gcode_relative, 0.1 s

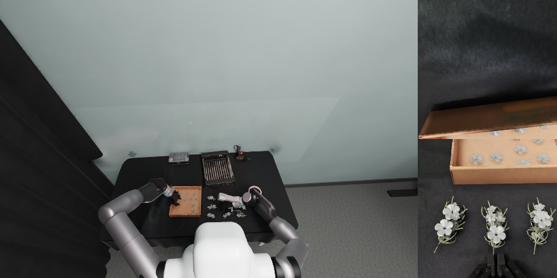R 397 -38 15, 9 74 -67, 99 -12 0, 3. L 438 232 45, -3 -26 -96, 99 -13 1, 34. Camera -63 29 1277, 65 -1 -76, -3 -100 -1

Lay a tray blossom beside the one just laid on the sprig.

T1 G91 G1 X0.0 Y0.0 Z0.0 A0.0 B0.0 C0.0 S0.0
T2 G91 G1 X-0.9 Y0.7 Z-6.2 A0.0 B0.0 C0.0 S34.5
